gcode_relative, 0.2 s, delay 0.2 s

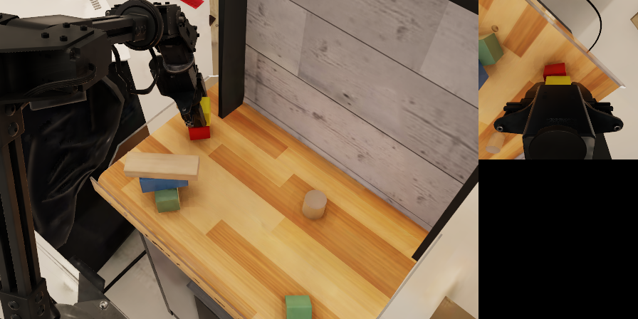R 338 137 50, 11 -13 -98, 78 63 0, 29. Camera 33 -195 597, 42 36 -83, 65 -76 0

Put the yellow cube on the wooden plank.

G91 G1 X-25.4 Y-9.3 Z19.6 A0.0 B0.6 C-0.3 S0.0
